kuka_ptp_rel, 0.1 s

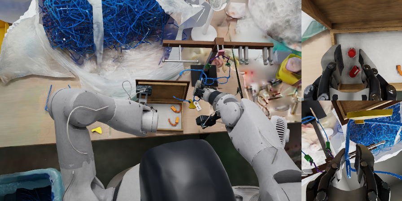R joints -90 95 95 -131 -67 16 -9, 422 -125 259, 64 37 -67, -7 90 43, 17. L joints -30 -82 50 -117 -96 36 22, 400 78 35, 49 -2 -87, -4 -100 0, 30. Camera 45 54 1144, 34 0 -94, 2 -100 0

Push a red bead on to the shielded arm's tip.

R: GRIP(0.0)
L: PTP_REL {A1 0.42, A2 -0.17, A3 0.14, A4 0.24, A5 0.09, A6 -0.15, A7 0.20}
L: GRIP(29.7)
